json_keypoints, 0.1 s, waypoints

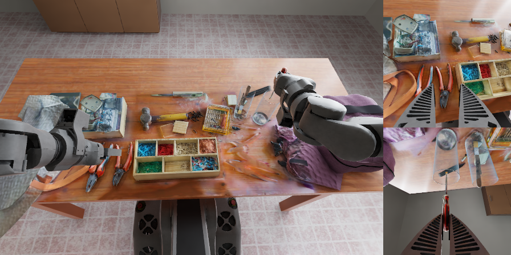R 689 -324 248, 86 -22 -46, 25 97 1, 14. L 466 254 140, 38 -14 -92, -11 -99 10, 59. Camera 188 22 742, 52 -5 -85, -4 -100 3
{"right": {"points": [586.0, -297.6, 303.1, 684.8, -340.6, 247.5, 693.4, -307.6, 247.9]}, "left": {"points": [420.7, 270.1, 249.9, 461.6, 214.5, 144.1, 470.1, 292.7, 135.8]}}

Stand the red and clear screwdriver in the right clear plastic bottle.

{"right": {"points": [582.4, -300.5, 285.9, 681.9, -337.4, 229.2, 687.2, -318.2, 229.4]}, "left": {"points": [421.5, 269.9, 249.3, 461.8, 213.4, 143.6, 470.8, 292.2, 135.1]}}
